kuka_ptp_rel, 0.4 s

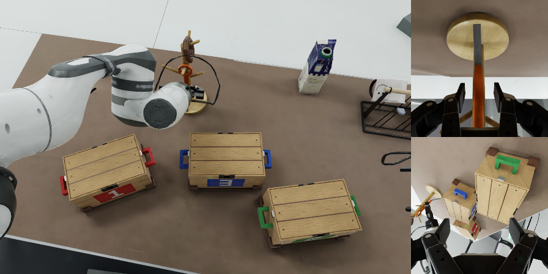R joints 2 -28 -24 -139 35 104 35, 407 -396 261, 13 69 -71, -87 -27 -41, 84. L joints -3 20 -21 -113 84 160 86, 696 174 114, 72 4 -69, -5 100 0, 46. Camera 147 0 880, 44 9 -89, 19 -98 -1

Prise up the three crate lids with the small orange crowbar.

R: GRIP(84.5)
L: PTP_REL {A1 -0.03, A2 -0.15, A3 0.07, A4 -0.13, A5 0.01, A6 0.09, A7 -0.02}
L: GRIP(45.1)
